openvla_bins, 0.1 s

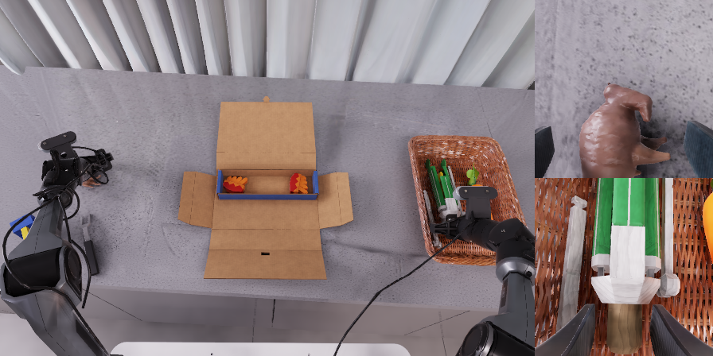R 436 104 871, 1 -2 100, 100 0 -1, 36. L -471 -25 961, -27 -6 96, 88 -41 23, 86. Camera 854, 0 -49 -87

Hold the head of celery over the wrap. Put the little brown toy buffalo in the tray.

128 128 128 128 128 128 93 128 128 128 128 128 128 218
